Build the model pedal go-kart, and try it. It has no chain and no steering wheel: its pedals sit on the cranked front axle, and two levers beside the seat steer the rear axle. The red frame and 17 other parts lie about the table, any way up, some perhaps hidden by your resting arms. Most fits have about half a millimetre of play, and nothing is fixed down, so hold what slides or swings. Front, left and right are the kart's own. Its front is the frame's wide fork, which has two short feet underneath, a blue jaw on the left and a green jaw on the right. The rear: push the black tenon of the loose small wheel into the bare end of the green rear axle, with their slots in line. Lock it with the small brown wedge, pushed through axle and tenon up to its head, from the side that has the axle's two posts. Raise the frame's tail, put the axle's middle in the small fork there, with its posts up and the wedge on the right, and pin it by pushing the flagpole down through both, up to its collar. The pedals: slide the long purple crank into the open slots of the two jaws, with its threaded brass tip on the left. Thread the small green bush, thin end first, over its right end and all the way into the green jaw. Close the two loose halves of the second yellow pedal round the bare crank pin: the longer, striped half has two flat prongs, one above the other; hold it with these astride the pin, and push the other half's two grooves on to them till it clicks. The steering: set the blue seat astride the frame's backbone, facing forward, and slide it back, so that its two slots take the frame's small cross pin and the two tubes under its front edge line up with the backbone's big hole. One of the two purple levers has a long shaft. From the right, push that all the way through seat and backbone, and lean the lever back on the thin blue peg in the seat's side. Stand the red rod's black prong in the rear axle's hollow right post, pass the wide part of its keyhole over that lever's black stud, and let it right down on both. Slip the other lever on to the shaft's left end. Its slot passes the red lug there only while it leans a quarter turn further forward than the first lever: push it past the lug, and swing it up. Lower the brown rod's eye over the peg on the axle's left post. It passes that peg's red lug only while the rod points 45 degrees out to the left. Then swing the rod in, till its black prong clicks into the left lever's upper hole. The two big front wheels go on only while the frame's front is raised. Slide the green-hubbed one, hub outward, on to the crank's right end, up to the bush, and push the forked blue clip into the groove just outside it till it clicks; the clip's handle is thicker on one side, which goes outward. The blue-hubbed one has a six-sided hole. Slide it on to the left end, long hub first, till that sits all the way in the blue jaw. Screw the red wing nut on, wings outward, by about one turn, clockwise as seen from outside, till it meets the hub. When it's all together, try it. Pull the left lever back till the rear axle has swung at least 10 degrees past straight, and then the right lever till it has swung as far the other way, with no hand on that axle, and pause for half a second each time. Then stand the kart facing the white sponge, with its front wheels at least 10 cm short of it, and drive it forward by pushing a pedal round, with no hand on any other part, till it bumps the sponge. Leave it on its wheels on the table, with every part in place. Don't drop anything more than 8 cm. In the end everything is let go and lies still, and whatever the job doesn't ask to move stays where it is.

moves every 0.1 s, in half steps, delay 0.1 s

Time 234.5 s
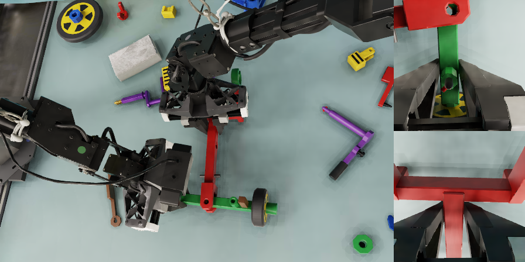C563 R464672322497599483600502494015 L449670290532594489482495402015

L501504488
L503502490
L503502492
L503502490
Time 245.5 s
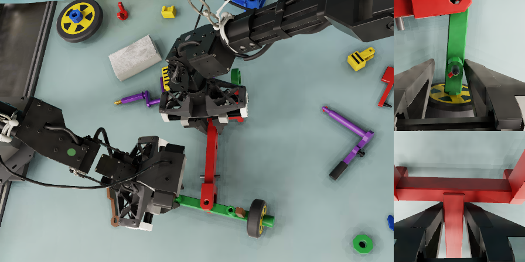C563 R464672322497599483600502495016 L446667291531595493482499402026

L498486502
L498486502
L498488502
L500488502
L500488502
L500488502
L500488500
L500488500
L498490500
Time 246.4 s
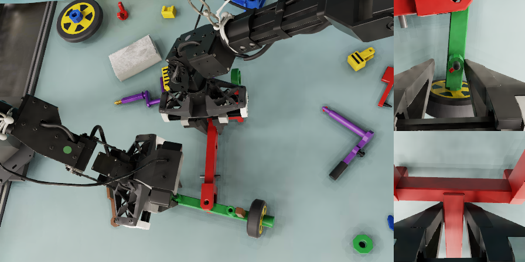C563 R464672322497599483600502495016 L446666292531595493482499402026

L498492500
hold
hold
hold
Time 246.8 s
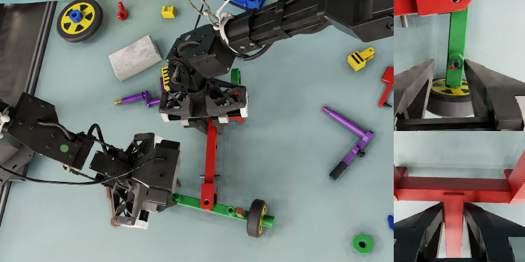C563 R464672322497599483600502495016 L446665292532594493482499402026

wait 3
R500500500500502500490
R500500498
R500500496500506498490
R500500496500506498490
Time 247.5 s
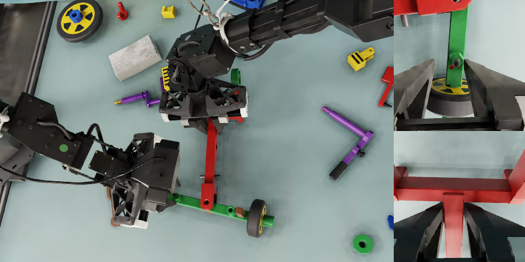C563 R464672322497599483600502494015 L446665292532594493482499402026

R499500494500506498490
R500500496500508500490
R500500496500506500490
hold
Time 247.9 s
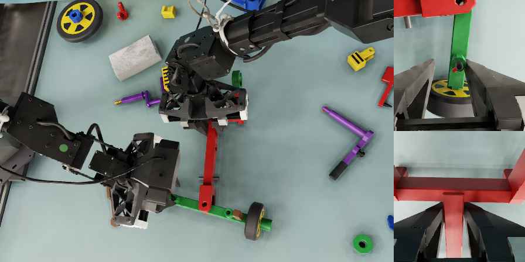C563 R464672321497599483600501492015 L446665292532595493482499402026

hold
hold
hold
hold
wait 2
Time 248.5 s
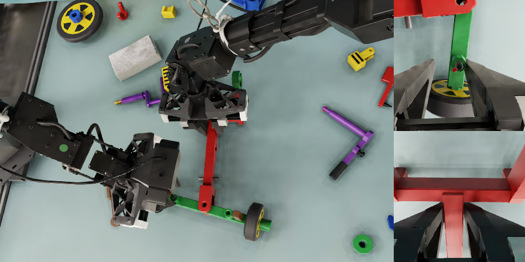C563 R464672321497599483600501490015 L446665292532595493482499402026

hold
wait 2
R500500500500500502509
hold
R500502500500498504500
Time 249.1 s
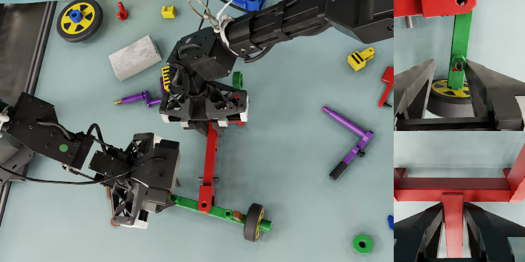C563 R464672321497598483599501489015 L446665292532595493482499402026

R502502502501498506500
hold
hold
hold
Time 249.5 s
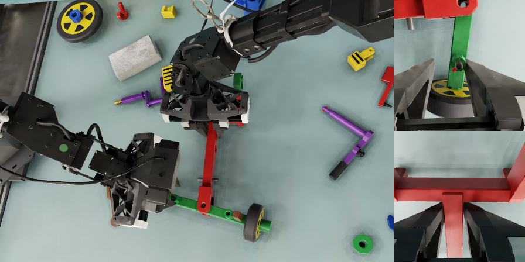C563 R463672321494598483599504488015 L446665292532595493482499402026

hold
R502502502
R502502504
hold
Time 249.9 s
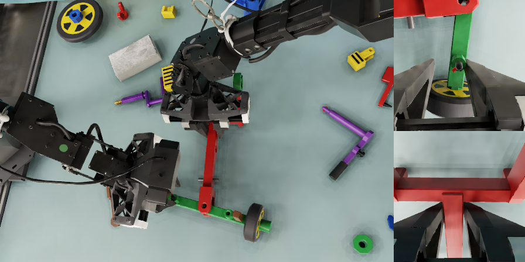C563 R464672321494598483599505489015 L446665292532595493482499402026

hold
L504506500498508504500
L506512497499516506500
L508518497499518508500
L508522499499518510500
L508524499499512508500
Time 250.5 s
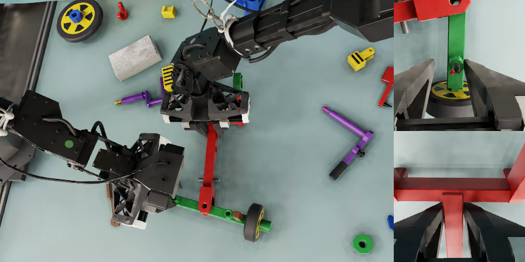C563 R464672321494598483599505490015 L446666291529595489472498404026

L508526499499504506500
L508526497
L506522497
L506518499
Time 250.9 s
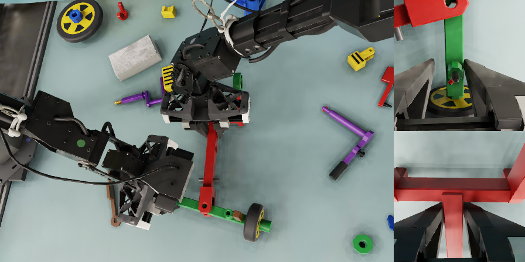C563 R464672321494598483599505490015 L447669291526596488468497405026

L506516499
L506516499
L508516499
L506512499
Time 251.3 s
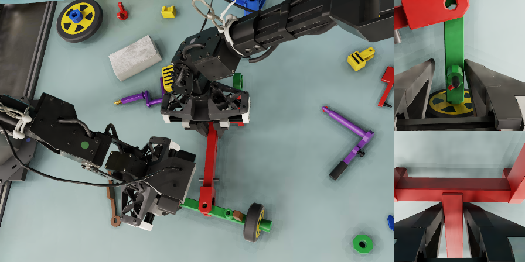C563 R464672321494598483599504490015 L447670290526596488468497405026

L506510499
L504508500
L504508500
L504508500
L504508500
L504508500
L504508500
L504508502
L502510500
L504508500
L504508500
L504508500
L502506500
L500506500
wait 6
L502500498
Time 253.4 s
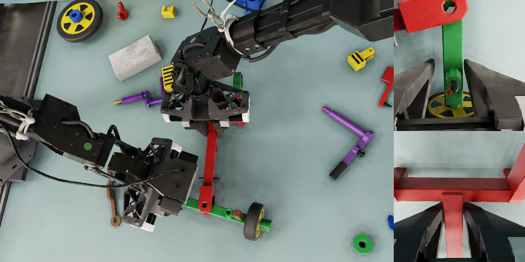C563 R464672321494598483599504490015 L448671290525596488468496405026

L502498498
L501496494
L499496494
L499494492500500498500
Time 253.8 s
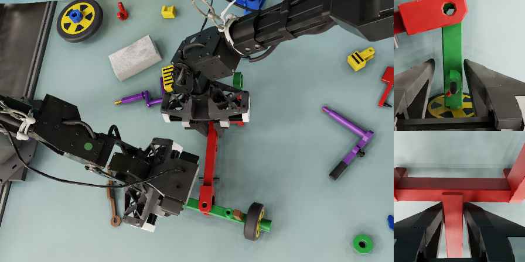C563 R464672321494598483599504490015 L448671290525596488468496405026

L499494490
L499492490
L501490488498502498500
L499492488
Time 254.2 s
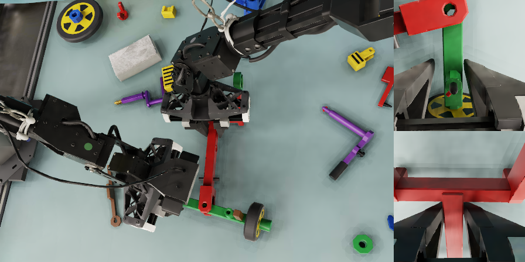C563 R464672321494598483599504490015 L448671290525596488469496405026

L499492490
L499492492
L499492492
L501492492
L499492492
L499494494
L499494494
L499494494
L499494494
L499492494
L499494494
L502492496
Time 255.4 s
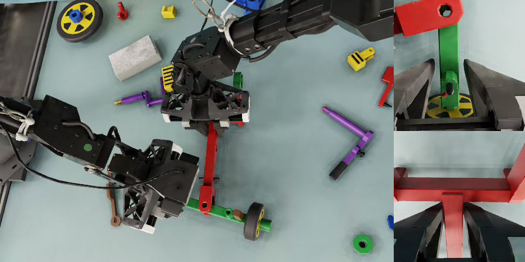C563 R464672321494598483599504490015 L448670289525596487468496405026

L502492496
L500494496
L500494496
L502492496
L502492498
L500494496
L500494498
L500494498
L502492496
L502492498
L500494498
L502492496
L501490494
L501486494500502496500
L501486494
L501488494
L500492496
L502492498
L500492498
L502492498
L500492498
L500492498
L500494498
L500494498
L500494498
L500496498
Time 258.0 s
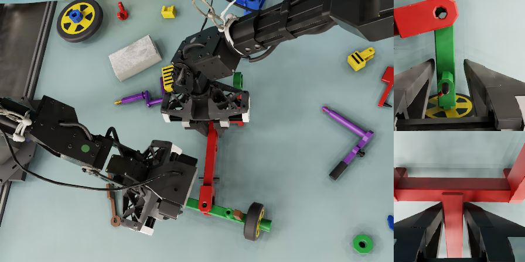C563 R464672321494598483599504490015 L448669288526596487468496405026

hold
hold
hold
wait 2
L498500500500500500480
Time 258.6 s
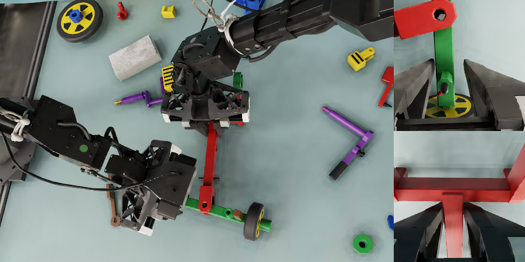C563 R464672321494598483599504490015 L448669288527595487467496406026

L498500500498498500480
L498500500500500500490
L498502502500500500492
L498502502500500500492
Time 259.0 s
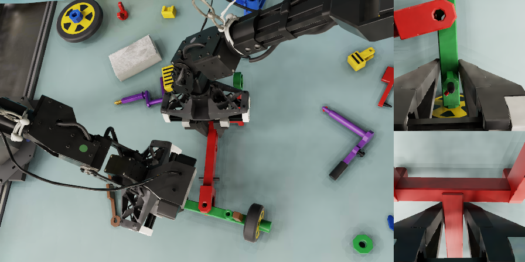C563 R464672321494598483599504490015 L448669288527595487467496406016

L498502502500498500492
hold
hold
hold
hold
